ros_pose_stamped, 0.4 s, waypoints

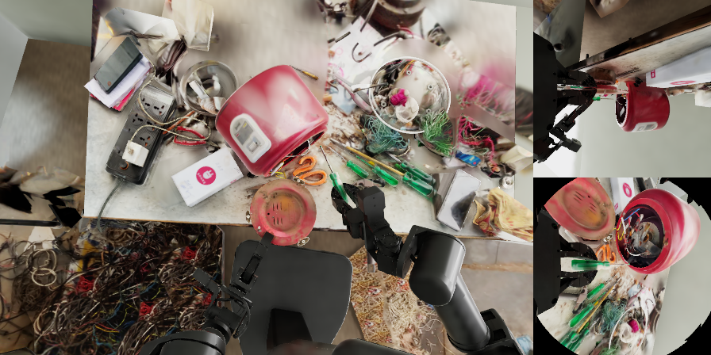R 365 -39 118, 61 31 -73, 46 -89 1, 23. L 210 143 81, 92 -36 -13, 13 -4 99, 3. Camera 228 148 975, 17 2 -99, 14 -99 0
right_pose: {position: {x: 0.3653, y: -0.0389, z: 0.1175}, orientation: {x: -0.902, y: -0.221, z: -0.360, w: 0.086}}
right_gripper: {position: 0.0234}
left_pose: {position: {x: 0.2105, y: 0.1425, z: 0.0814}, orientation: {x: 0.621, y: 0.426, z: 0.370, w: 0.544}}
left_gripper: {position: 0.0029}

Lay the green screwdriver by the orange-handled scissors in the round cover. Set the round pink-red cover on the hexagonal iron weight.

right_pose: {position: {x: 0.3654, y: -0.0394, z: 0.1217}, orientation: {x: -0.898, y: -0.241, z: -0.357, w: 0.091}}
right_gripper: {position: 0.0000}
left_pose: {position: {x: 0.2520, y: 0.1191, z: 0.0698}, orientation: {x: 0.654, y: 0.374, z: 0.327, w: 0.571}}
left_gripper: {position: 0.0000}
